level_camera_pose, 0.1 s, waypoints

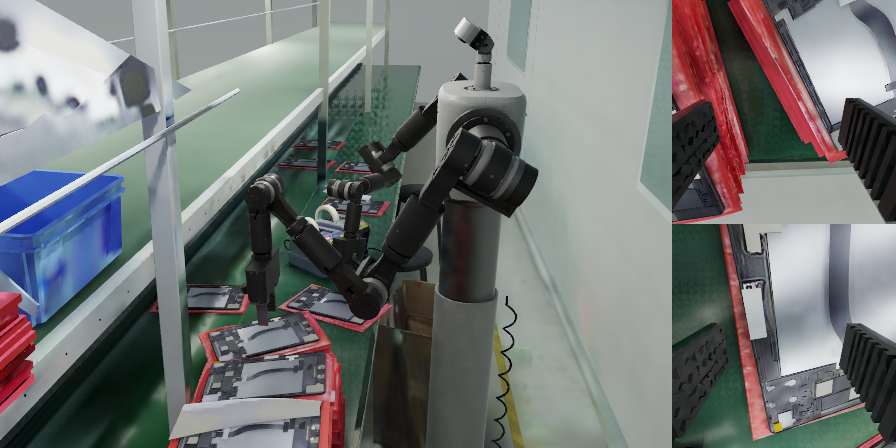R 23 879 1878, -14 96 -24, -51 -28 -81, 60. L -160 723 1379, 3 100 1, 15 -1 99, 62. Camera 930, 0 34 94, 100 0 0
R506720720486596476449472419060 L460681595503600501515499599062

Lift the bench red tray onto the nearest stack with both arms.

R506719719485596476450472418060 L456683606503600501515499599061
